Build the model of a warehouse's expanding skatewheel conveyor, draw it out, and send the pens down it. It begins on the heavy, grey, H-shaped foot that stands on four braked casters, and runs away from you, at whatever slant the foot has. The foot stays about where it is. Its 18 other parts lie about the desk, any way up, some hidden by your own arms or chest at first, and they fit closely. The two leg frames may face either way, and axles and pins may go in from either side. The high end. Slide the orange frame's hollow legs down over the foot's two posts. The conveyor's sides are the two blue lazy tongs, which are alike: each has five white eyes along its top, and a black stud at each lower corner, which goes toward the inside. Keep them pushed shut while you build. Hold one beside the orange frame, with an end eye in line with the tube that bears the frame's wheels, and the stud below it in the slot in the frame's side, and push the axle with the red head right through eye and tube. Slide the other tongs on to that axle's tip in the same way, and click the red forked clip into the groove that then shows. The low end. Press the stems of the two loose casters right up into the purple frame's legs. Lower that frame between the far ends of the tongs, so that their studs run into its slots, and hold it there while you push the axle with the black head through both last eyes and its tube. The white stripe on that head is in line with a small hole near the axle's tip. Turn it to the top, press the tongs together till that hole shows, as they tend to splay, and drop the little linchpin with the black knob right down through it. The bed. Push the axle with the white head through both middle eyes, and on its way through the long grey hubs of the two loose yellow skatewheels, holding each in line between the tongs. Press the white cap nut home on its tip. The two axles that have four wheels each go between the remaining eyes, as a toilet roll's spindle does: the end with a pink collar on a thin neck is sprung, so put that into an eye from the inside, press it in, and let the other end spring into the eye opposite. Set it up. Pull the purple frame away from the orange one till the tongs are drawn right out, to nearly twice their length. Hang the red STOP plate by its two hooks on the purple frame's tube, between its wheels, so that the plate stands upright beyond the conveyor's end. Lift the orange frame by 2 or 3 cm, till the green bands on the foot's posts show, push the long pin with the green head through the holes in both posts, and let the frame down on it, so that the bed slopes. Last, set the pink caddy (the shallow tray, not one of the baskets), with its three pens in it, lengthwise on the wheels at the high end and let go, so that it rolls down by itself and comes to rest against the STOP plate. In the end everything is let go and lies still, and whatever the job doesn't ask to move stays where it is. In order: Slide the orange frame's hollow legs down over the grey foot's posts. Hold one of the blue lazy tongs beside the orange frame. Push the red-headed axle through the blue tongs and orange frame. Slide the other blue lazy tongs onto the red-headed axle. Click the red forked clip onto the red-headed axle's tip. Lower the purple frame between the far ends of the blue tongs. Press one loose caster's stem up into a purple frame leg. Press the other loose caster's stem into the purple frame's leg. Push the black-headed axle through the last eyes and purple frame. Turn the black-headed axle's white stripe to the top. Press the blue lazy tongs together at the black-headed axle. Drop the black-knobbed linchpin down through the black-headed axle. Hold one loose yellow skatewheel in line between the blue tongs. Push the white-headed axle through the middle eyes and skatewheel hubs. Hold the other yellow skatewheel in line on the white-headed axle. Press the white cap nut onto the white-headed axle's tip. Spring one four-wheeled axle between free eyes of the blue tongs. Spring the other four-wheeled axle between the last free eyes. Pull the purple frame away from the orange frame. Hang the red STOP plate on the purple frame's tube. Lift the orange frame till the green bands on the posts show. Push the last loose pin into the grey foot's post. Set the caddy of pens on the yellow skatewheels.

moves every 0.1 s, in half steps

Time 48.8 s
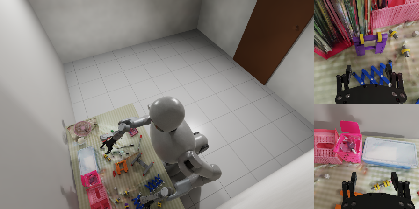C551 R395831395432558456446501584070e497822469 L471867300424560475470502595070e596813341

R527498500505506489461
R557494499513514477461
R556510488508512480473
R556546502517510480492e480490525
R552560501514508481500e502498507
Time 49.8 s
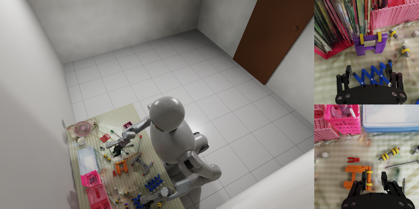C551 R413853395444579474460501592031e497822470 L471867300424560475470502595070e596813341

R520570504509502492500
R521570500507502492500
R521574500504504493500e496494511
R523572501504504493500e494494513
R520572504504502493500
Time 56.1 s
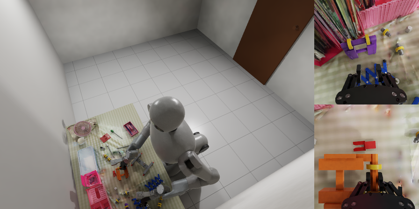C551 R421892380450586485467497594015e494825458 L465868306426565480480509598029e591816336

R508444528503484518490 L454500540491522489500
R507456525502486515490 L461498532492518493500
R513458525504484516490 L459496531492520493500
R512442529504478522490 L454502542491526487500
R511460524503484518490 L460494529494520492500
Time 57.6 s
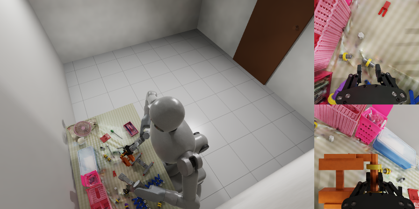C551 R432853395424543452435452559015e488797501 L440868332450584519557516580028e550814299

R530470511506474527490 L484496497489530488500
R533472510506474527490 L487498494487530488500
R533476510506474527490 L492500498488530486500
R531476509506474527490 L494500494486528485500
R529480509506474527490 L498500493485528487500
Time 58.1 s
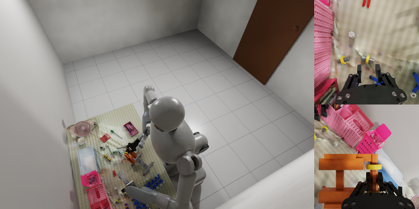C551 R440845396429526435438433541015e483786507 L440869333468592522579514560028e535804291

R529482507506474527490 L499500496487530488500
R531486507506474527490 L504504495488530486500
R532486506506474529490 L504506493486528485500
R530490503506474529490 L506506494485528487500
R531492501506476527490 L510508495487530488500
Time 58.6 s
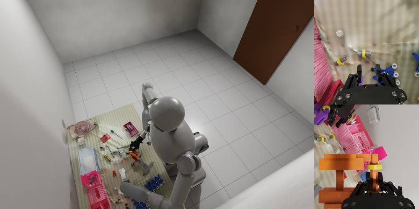C551 R448841397442512420451416523015e481779509 L443871332486597517593507535028e524796289

R530492499506476527490 L515510492489532488500e461458492
R532494497506474529490 L516512490489530488500e463456491
R531498493506474529490 L515512484486532490500
R532502491504476528490 L520514489488534490500
R535506488504474528490 L522516490490532493500
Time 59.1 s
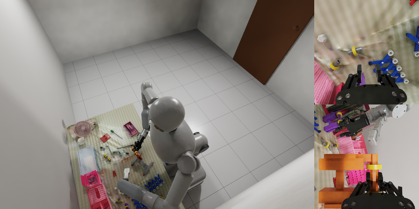C551 R457840395460503408471405509015e479779509 L448875330500599510600500506028e516789288

R536508484504474528490 L522516490492532493500e479466494
R537512480504476528490 L526516489494532494500e479462494
R539516476504476528490 L522514482491534495500
R540520472504476528490 L527518485493534496500
R538520472504476528490 L531520488495536496500
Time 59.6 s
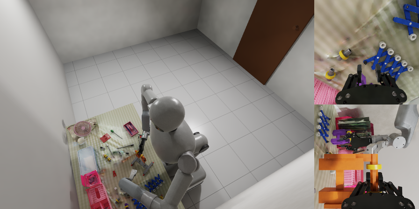C551 R469844389483500401496400501015e479783507 L455879327507600503597494475028e513783287

R520510483504486516490 L533522489498536499500e495472490
R502502494 L533522487498534499500e495468488
L531518480496534501500
L529518486499532502500
L535522488501532502500
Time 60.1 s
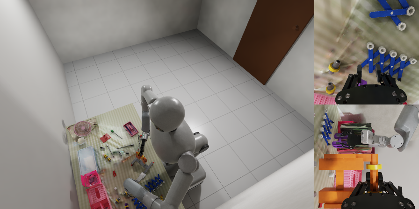C551 R470845387487501401500400499015e479785506 L463885325506600500584495446028e514779284

L535522488501534502500
L535522490502530501500e510486488
L528518490501526502500e507486490
L522512488501522502500
L514506494502510501500
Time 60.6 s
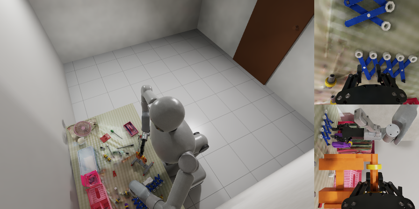C551 R470845387487500401500400500015e479785506 L470889323504600501569498428028e517777282

L510506495500508500500
L511508497501512502500
L514508496502512501500
L514508494500512500500
L512508495499512502500
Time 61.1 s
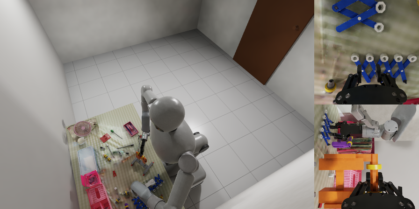C551 R470845387487500401500400500015e479785506 L472891322503600501561499421028e519777281

L514506496502510501500
L509504497
L503500497
hold
hold
R500508500
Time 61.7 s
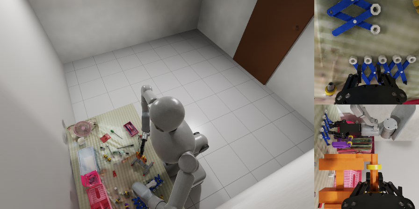C551 R470845387487500401500400500015e479785506 L473892321503600502559500419028e519777280

R498516501
R498522501
R500520500
R501520498
R501520498
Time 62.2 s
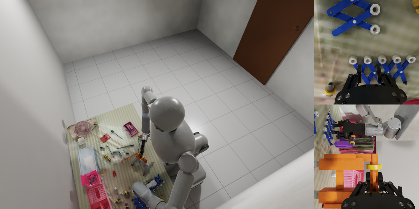C551 R470849388487500401500400500015e480788504 L473892321503600502559500419028e520777280

R500536500
R500548500
R500538500
R501530498
R500530500
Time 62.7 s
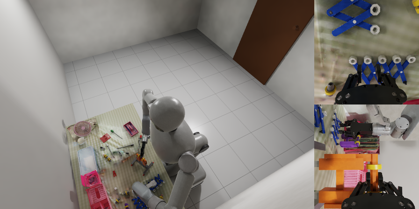C551 R470858388487500401500400500015e481794501 L473892321503600502559500419028e520777280

R500530500
R501524498
R501518498
R500516500
R500516500
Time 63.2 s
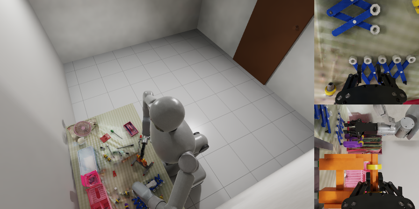C551 R470863388487500401500400500015e482797499 L473892321503600502559500419028e520777280

R500518500
R500518500
R501512498
R502506499
hold
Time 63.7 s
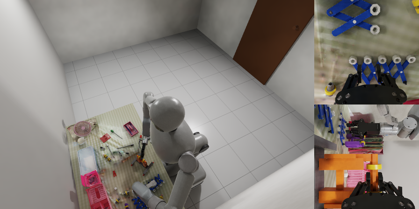C551 R470865387487500401500400500015e483799498 L473892321503600502559500419028e520777280

hold
hold
R500502500500502500514
R500502500500502500511
R500502500500500500509
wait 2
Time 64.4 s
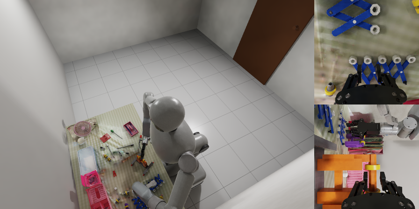C551 R470865387487500401500400500025e483799498 L473892321503600502559500419028e520777280

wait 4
R503500530
R507500559501502498500
R505514573507506485508
R500520567510510476508
R500520563509510469506
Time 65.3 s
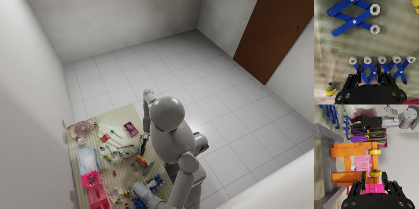C551 R469867401482505402489401497033e483793503 L473892321503600502559500419028e520777280

R498522560511512466500
R496522560511514466500
R498522560511512464500
R498524560511512464500
R498522562511512466500
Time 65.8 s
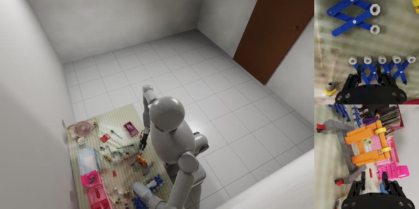C551 R467873416474520406457410492034e482785507 L473892321503600502559500419028e520777280

R498522560511512466500
R498522560513512464500
R498522560511512464500
R498522560511514466500
R496524561512514466500
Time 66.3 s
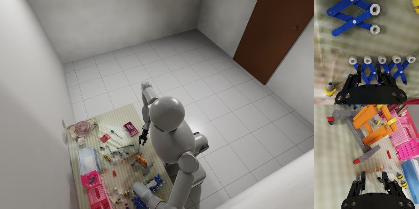C551 R466879430472538412429430492034e480777510 L473892321503600502559500419028e520777280

R498522562511512464500
R496520560511512466500
R496522561512512466500
R495522563511512466500
R493522563511512466500
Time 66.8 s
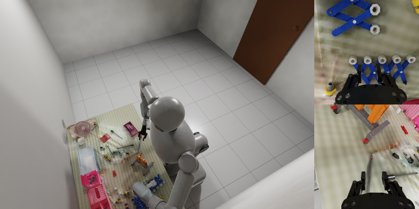C551 R465884445478554419410457497034e477770511 L473892321503600502559500419028e520777280

R493522563512512466500
R490520560512512466500
R491518556509512469500
R492514546508510475500
R495514538508508480500
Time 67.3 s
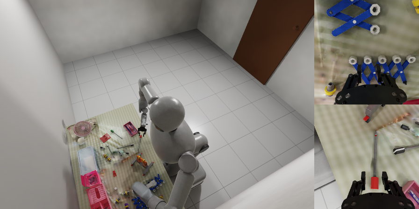C551 R464890459487566426401485504034e476767511 L473892321503600502559500419028e520777280

R493506523505504491500
R494504519502502492500
R498506520504504489500
R496506520505504491500
R497506518503504490500
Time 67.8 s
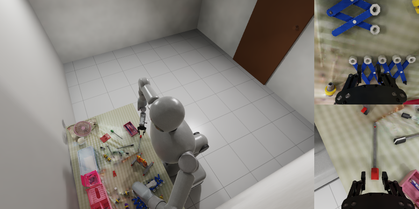C551 R463891463490569428400494507034e475766511 L473892321503600502559500419028e520777280

R497506518503504490500
R497506516502504492500
R498506514502504492500
R499504510502502494500
R499502504
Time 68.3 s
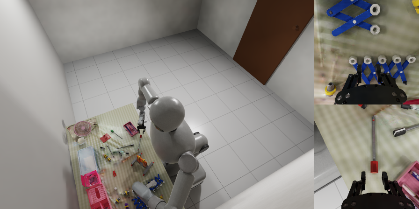C551 R463892466493571429400500510034e475767511 L474892321503600502559500419028e519777280

hold
hold
hold
R499514491 L500518500
R496524484 L500532500
R495522482 L504532501
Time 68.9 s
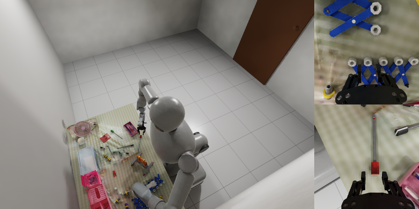C551 R463895465493571430401500510034e476769510 L473895321502600502559500419028e519778281

R494516486 L503526503
R496514486 L501522502
R495512488502502501500 L503520503
R495510490 L502518501502500499500
R497504491 L502512501
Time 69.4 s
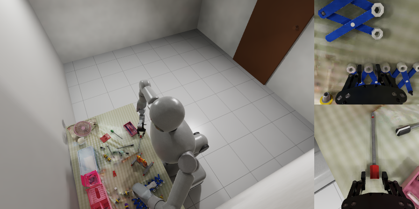C551 R462899462493572431401500511034e476773510 L473900321503600503559501419028e518781283

R497506491 L502512501
R497508491 L501514502
R497508489 L501516502
R498504493498498501466 L501510502498500499472
R499502498499500502466 L501504502500500500472
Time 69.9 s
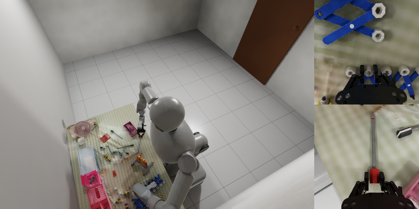C551 R461900461492571430401500511020e477774509 L474902321503600503559500419018e517782284

R501500498500500500479 L500502500500500500483
R500500500500500500483 L500502500500500500483
R500500500500500500483 L500502500500500500482
R499500502500500500483
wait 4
R498476499 L499476502
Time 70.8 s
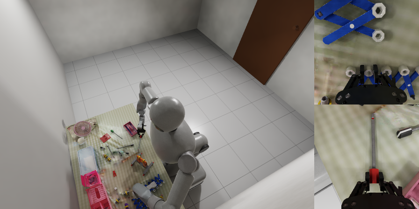C551 R461900460492571430401500511018e477774509 L474902321503600503559500419018e518782283

R497450497 L499448504501498498490
R486450490499490502490 L480436517508490500490
R479464481499482504490 L462438530514484502490
R470470474496480505490 L461444532515484500490
R465472472496478507490 L460448536517484499490
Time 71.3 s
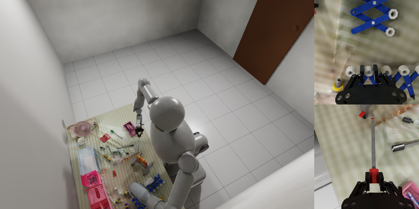C551 R458890457500570429400498499018e474767510 L469888328504599513567507426018e518777281

R461474469495476509490 L459448540519482500490
R459476469496478507490 L458454533516484501490
R456474468496476507490 L458454535519482500490
R453472463495472509490 L455452538523480499490
R459476469495478509490 L462462528517486499490
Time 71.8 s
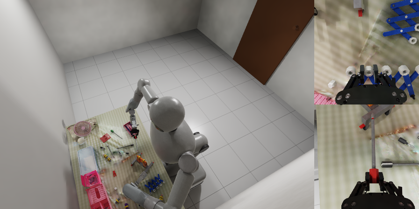C551 R449884449512568428403493476018e472768509 L460877338503595531578517440018e518776281

R459474464495476509490 L462464528519484500490e503512503
R454470459495468509490 L459458540528478498490e506518502
R460476467494482506490 L473474525519484500490
R458476466494482506490 L475478520517486499490
R459472464496470507490 L465468531526480497490
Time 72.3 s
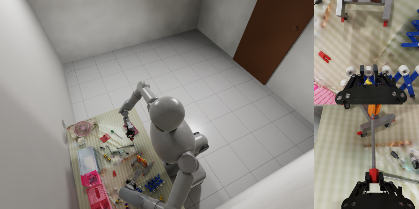C551 R441879442526567430411488455018e470773506 L452869345498587549587526458018e518779282

R460476467495480509490 L473476521517486499490
R458476466493480508490 L477482520517486499490
R457472464495470509490 L470474530525480499490
R461476465493482508490 L477482520517488499490
R460476467494480506490 L480484519519488500490
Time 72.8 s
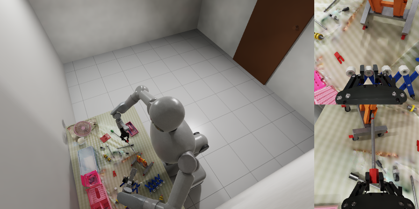C551 R432873435536566434423481439018e465780501 L446864351491577563592531475018e519781282

R456472466496470507490 L470478529528480498490
R459474462493482508490 L480486519517486499490
R459474464493482508490 L482488518517486499490
R457472464496470507490 L473480527526478497490
R463476464494480506490e457500457 L482490518517486499490
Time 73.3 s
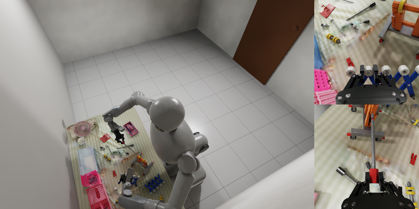C551 R423867427547565441440475424018e457786491 L440860356482564574595532496018e521786284

R481488482497494503490 L485492516517486499490
R495498503 L473482525526478497490
L475484528530474497490
Re491480503 L477486528530474499490e521538513
Re489476503 L481490528528474498490
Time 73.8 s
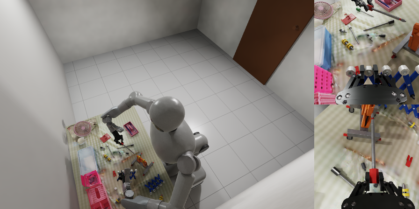C551 R422867425548565441441474423018e454784489 L433856362466547582593529522018e524792286

R498498506 L483492528528474496490
R497498503 L487494529528474498490
L488496532528472498490
L496498534530474499490
Re491482501 L500502535529474501490
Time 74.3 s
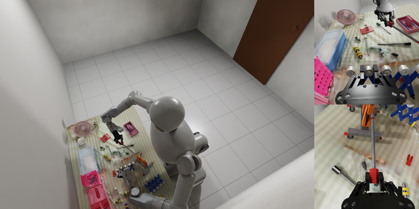C551 R422867426548565441441474423018e453782489 L429856368445527579584519551018e531801289

Re489478501 L504508535529474501490
R497498503 L512512537529474501490
L520520536529474502490
L527524533526478504490
L522522525516486501490e528536538
